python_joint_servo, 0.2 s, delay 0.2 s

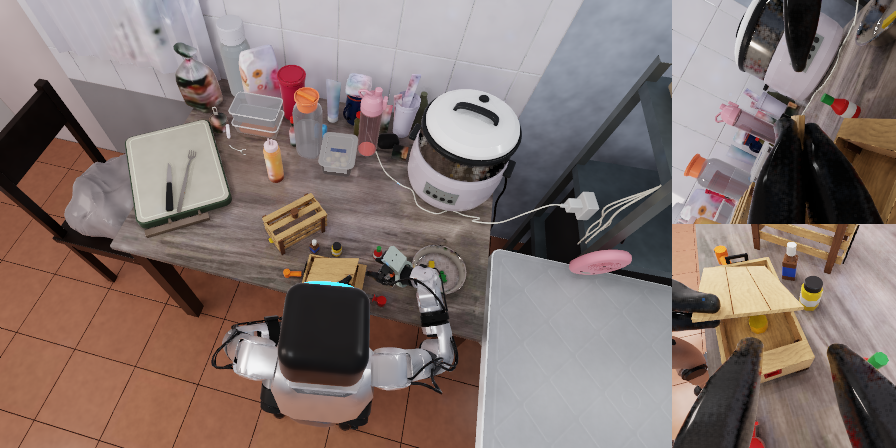R joints -24 -49 5 -7 20 40 60, 314 -121 129, 42 75 -51, 87 -48 0, 39. L joints -25 26 -73 -1 29 17 36, 275 -49 109, 75 -65 10, -21 -38 -90, 3. Camera -176 -20 1191, 51 1 -86, 6 -100 2
right.servo_j([-0.411, -0.849, 0.084, -0.123, 0.355, 0.692, 1.053])
right.gripper.move(0.039)
left.servo_j([-0.438, 0.448, -1.270, -0.024, 0.513, 0.297, 0.622])
left.gripper.move(0.003)

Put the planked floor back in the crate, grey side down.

right.gripper.move(0.040)
left.servo_j([-0.458, 0.440, -1.258, 0.032, 0.487, 0.248, 0.629])
left.gripper.move(0.000)
